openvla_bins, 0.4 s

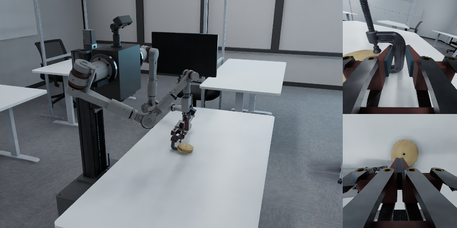R 88 80 1896, 1 94 34, -35 32 -88, 0. L 18 147 1935, -36 43 -83, -92 -29 25, 21. Camera 865, 0 -94 -34

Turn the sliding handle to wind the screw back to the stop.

115 122 136 128 128 128 0 128 128 128 128 128 128 0
